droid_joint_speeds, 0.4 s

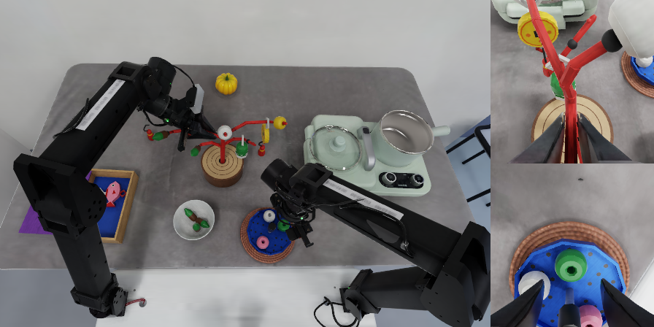R joints 42 86 61 -63 -1 112, 187 -132 85, 0 -1 -100, -93 -37 0, 45. L joints -16 117 111 -70 47 73, 386 66 197, -6 -73 -68, -100 8 0, 8. Camera 0 6 770, 46 -4 -89, -1 -100 4

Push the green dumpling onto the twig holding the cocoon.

[0.00, 0.06, -0.12, 0.17, 0.00, 0.00, 0.50, 0.00, 0.00, 0.00, 0.00, 0.00, 0.00, 1.00]
